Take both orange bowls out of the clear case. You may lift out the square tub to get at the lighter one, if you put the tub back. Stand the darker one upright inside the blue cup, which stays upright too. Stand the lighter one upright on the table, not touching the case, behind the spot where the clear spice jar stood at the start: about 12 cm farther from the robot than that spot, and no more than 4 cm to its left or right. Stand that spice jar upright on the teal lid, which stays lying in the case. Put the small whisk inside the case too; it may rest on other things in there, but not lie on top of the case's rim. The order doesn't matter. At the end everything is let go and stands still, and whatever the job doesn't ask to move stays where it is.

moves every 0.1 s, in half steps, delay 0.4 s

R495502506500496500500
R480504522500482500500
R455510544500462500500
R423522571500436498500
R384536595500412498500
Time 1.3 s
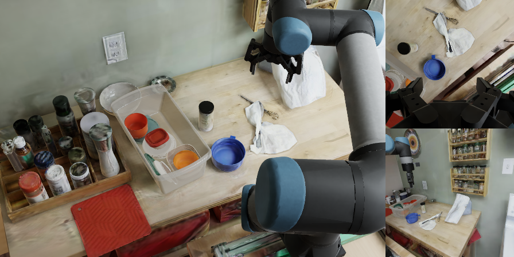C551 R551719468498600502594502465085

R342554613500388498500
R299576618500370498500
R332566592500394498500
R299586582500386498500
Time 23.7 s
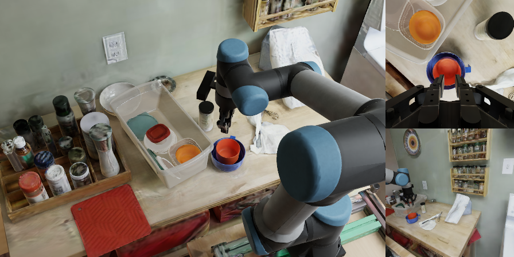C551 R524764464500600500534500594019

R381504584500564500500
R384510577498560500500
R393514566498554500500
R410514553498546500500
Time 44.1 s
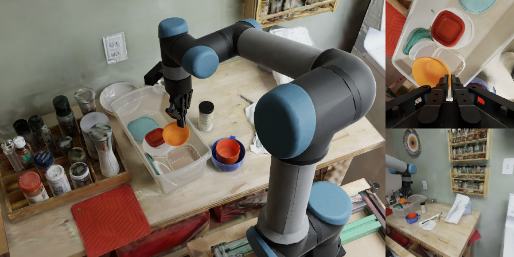C551 R492757463504597476546520586004

R541508667495624514496
R551506668493622513496
R558504663490618515496
R563504653488610515496
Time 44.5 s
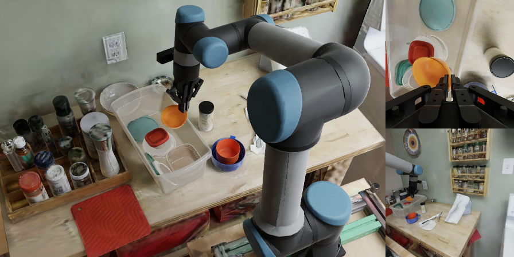C551 R493758479491597478578521559004

R562502639488598515496
R558502620489586513496
R550502598491570511496
R539502572493550509496
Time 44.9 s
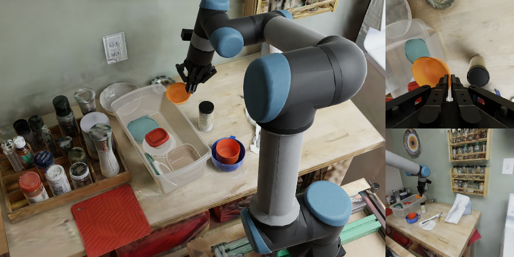C551 R498759499475596484595527514004

R525504547495532506496
R515504528496518504496
R509504515498510502496
R503504506
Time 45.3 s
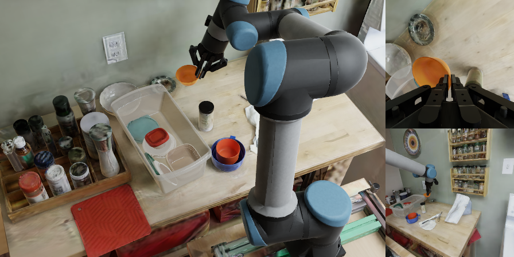C551 R505758514465593492592532477004

R502506502
R500506502
R500506500
R500506500
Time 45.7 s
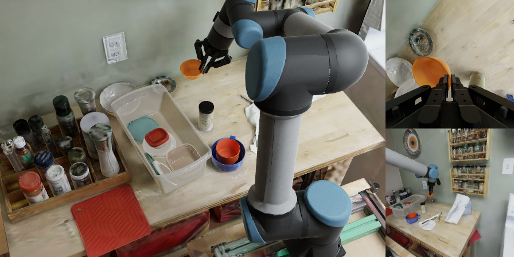C551 R508758518463593494589533468004

R500504498
hold
hold
hold
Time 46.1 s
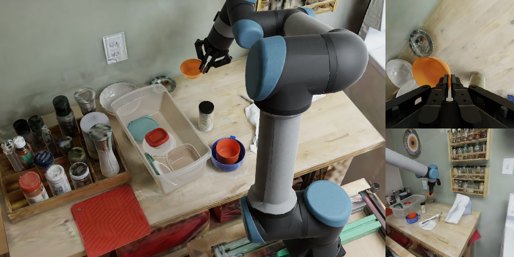C551 R508758518463593494588534467004

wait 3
R500510500
R500522500
R500534502502500502496
R500542502
R500548502
R500550502502500504496
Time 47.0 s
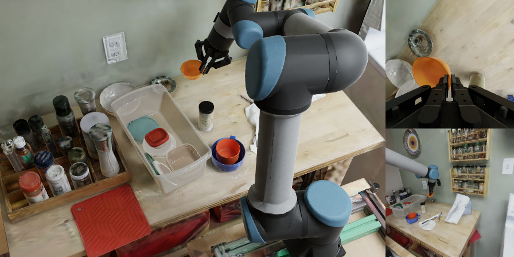C551 R508759518463593494588533466004

R500550502
R500550502
R500550502502500504496
R502550502
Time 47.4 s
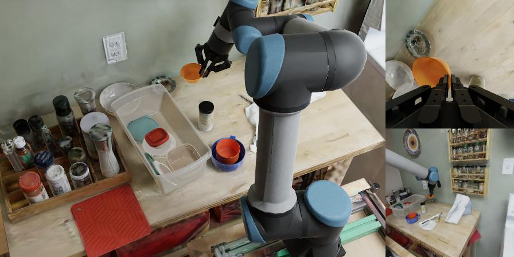C551 R508764518462592494588534467004

R502550502
R502550502502500504496
R500550502
R500550502
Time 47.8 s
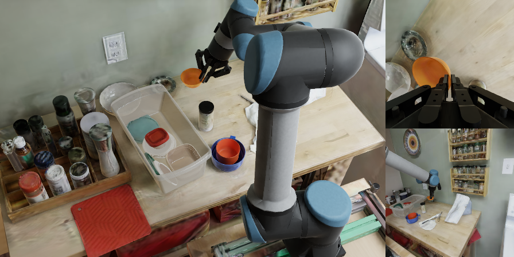C551 R508769518461592495587536467004

R500550502
R500550500
R500550500
R500550500
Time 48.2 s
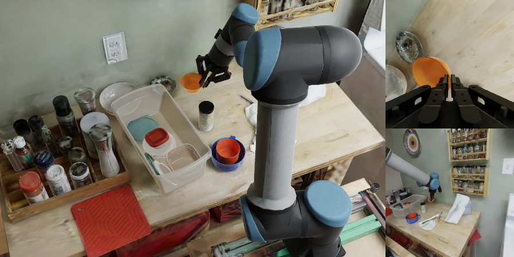C551 R508775518459591495587537467004

R500552500
R500552500
R500550502
R500542502
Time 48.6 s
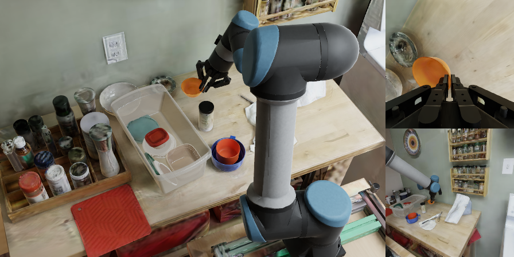C551 R508780518459591496587538467004

R500534502
R500530500
R500522500
R500518500
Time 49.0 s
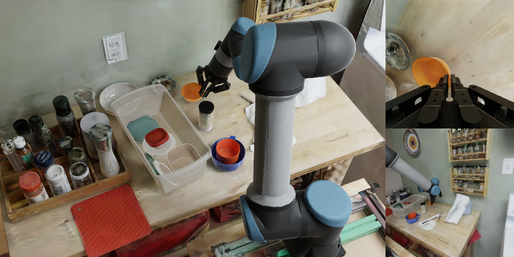C551 R508787518459591496587538467004

R500512500
R500506502
R500504502500500502518
R500502502500500502518
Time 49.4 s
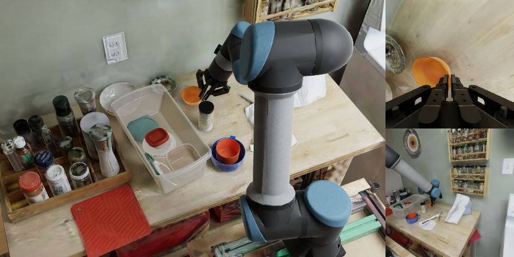C551 R508791518459591496587538467004

R500502502500500502518
R500500500500500500518
R500500500500500500506
hold
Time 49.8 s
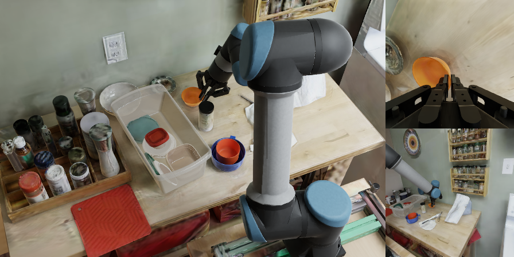C551 R508792518459591496587538467004

hold
hold
hold
hold
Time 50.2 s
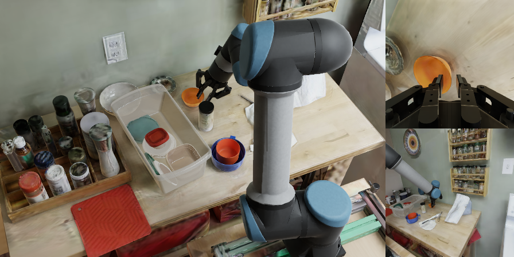C551 R508792519458591495586538467022

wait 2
R506488501
R510478501
R510476501
R510466503
R506460503
R504452504
R504448504
R502456504
R502466504
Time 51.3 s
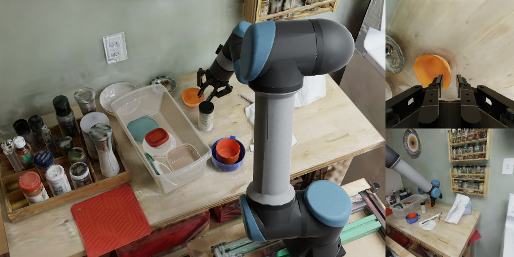C551 R509790518458591495586538467022

R502478504
R502486504
R502490504
R502492504
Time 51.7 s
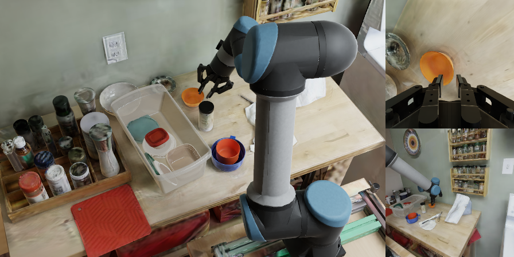C551 R509785518458591495586538467022

R502492504
R502494504
R500498502
hold
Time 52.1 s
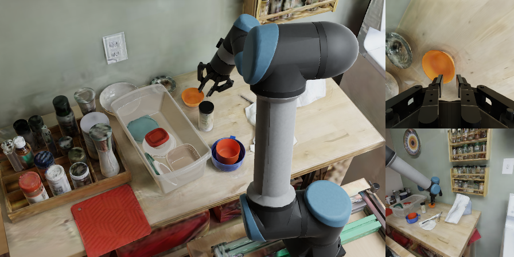C551 R509783518458591495586538467022

hold
hold
R502502500
R508504501504494498500
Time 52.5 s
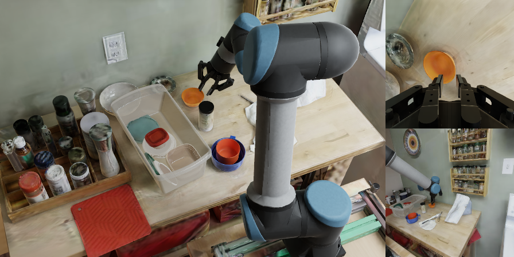C551 R510782519458591495586538467022

R520508502509484495500
R532512503513474489500
R546518503520462486500
R560520504522450482500
R572524503524440478500
R582524502527432475500
R590524503527426473500
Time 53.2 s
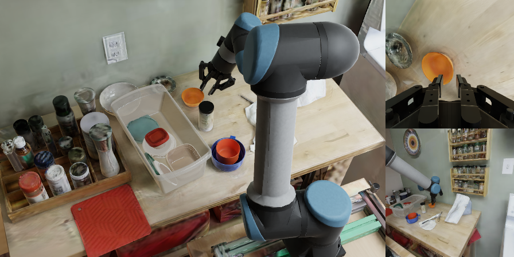C551 R512783519460592496589537473022

R594524501525420470500
R598522502523416470500
R600520500519416470500
R599518500517416470500
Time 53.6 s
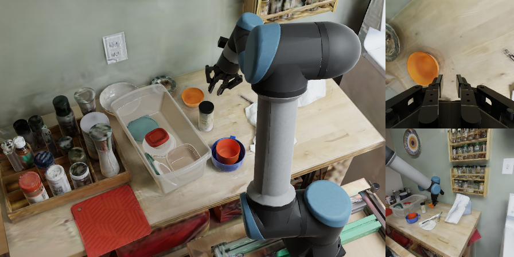C551 R519785520469595498595531498022

R595516497513420471500
R589512497509424473500
R581510496507432475500
R571508495504440478500
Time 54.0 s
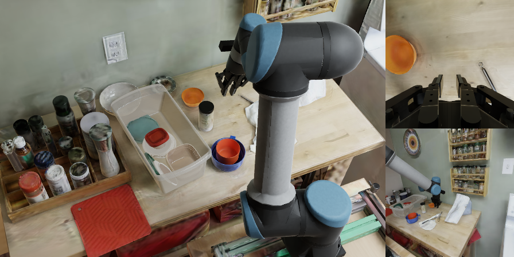C551 R529787521480598499594520529022

R559506496502452482500
R543504496501464486500
R528504497501478490500
R517502496501486494500
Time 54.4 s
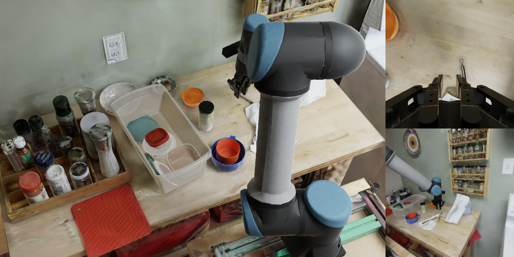C551 R542789521493600500579506561022

R509502495500494498500
R504502496
R502502496
R500502496
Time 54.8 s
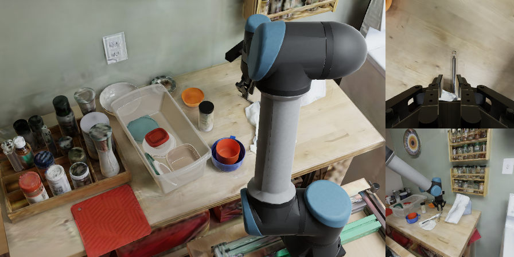C551 R547789521499600500568500574022

hold
hold
hold
hold
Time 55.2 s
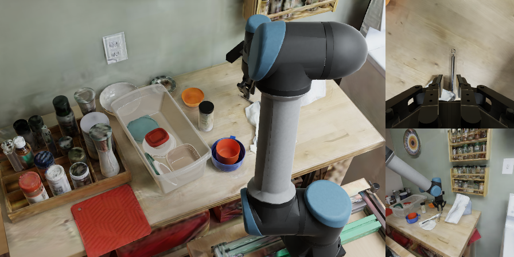C551 R548789521500600501566500575022

hold
R506504505500504500495
R512508505500510500495
R512520505500510500495
R510532505498508500490
R508540503
